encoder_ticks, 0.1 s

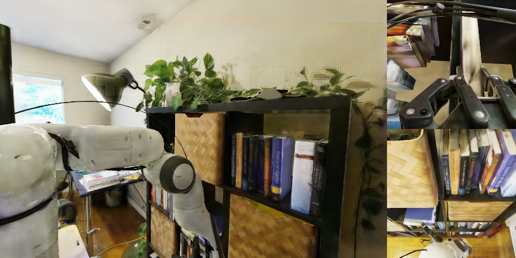R joints -8 91 -7 -87 131 86 -88, 592 59 14, 76 65 -1, -2 5 100, 29. Camera 16 -450 653, 72 69 -7, 69 -73 2
1952,3086,1969,1056,3543,3027,1042,29

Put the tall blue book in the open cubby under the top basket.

1940,3096,1979,1046,3532,3011,1052,0
